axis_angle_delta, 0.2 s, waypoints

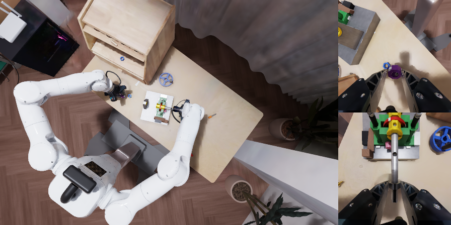R 531 -176 99, -7 17 -98, 92 38 0, 26. L 391 215 53, 0 -33 -95, -77 60 -21, 32. Camera 429 -148 1280, 4 3 -100, 58 -81 0

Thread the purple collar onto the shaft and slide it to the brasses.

right position: 0.0 0.0 0.0; rotation: -0.97 -0.02 0.23 0.1; gripper: 0.0
left position: 0.8 1.1 -0.6; rotation: 0.76 -0.43 -0.48 9.4; gripper: 0.0
